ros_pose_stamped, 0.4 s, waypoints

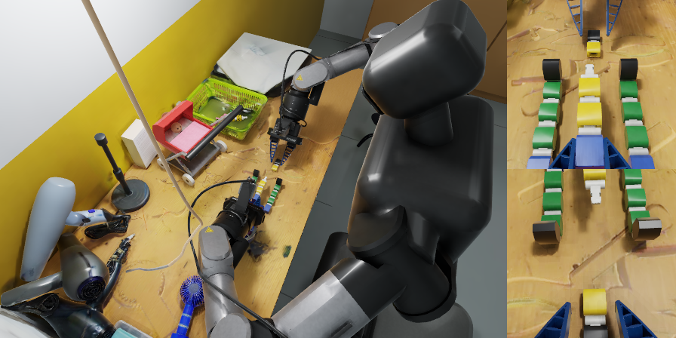R 339 -147 35, -3 67 -74, 100 4 0, 32. L 335 34 52, 5 -90 -44, -100 -6 1, 18. Camera 118 469 866, 27 -53 -81, -89 -45 0
right_pose: {position: {x: 0.3389, y: -0.1467, z: 0.0348}, orientation: {x: -0.645, y: -0.674, z: -0.250, w: 0.261}}
right_gripper: {position: 0.0316}
left_pose: {position: {x: 0.3351, y: 0.0336, z: 0.0518}, orientation: {x: 0.618, y: -0.581, z: 0.383, w: 0.365}}
left_gripper: {position: 0.0181}

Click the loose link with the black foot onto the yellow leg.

right_pose: {position: {x: 0.3399, y: -0.1384, z: 0.0155}, orientation: {x: -0.646, y: -0.673, z: -0.249, w: 0.261}}
right_gripper: {position: 0.0322}
left_pose: {position: {x: 0.3349, y: 0.0335, z: 0.0518}, orientation: {x: 0.618, y: -0.581, z: 0.383, w: 0.366}}
left_gripper: {position: 0.0000}
